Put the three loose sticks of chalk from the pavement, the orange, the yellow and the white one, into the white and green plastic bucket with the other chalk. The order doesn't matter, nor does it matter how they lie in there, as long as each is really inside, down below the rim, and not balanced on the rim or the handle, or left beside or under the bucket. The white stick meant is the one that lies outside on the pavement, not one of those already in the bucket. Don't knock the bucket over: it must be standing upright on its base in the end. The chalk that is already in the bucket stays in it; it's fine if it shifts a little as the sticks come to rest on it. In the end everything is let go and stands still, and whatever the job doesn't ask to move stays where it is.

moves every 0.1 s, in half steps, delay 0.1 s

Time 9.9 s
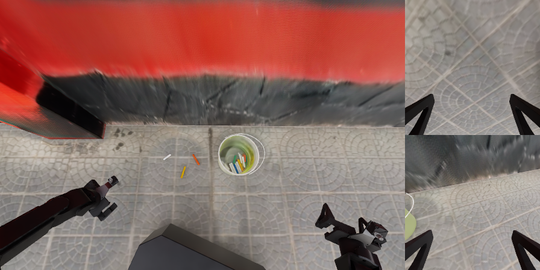C572 R616641233541553574591485461099e575618122 L404683240500600500574500433099e388565210

B521499489
B521499489
B521498489
B521498489
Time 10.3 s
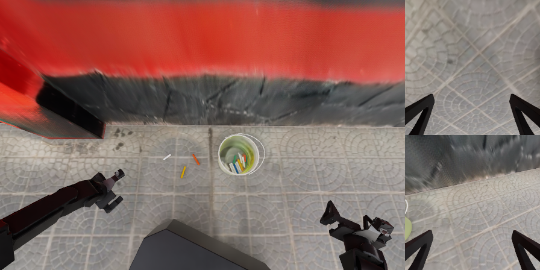C572 R620641235543553573590485459099e577618125 L409683247500600500572500431099e392565217

B521498489
B521499489
B522499489
B522499489
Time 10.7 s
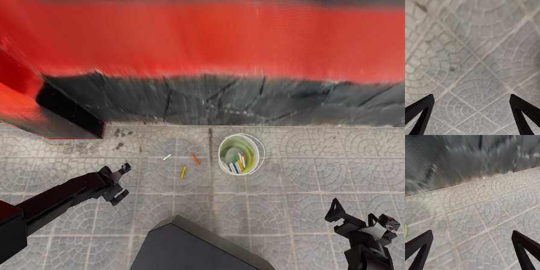C572 R625641236544553572589485457099e579618128 L414683253500600500571500429099e396565224

B522499489
B521498489
B521498489
B521498489
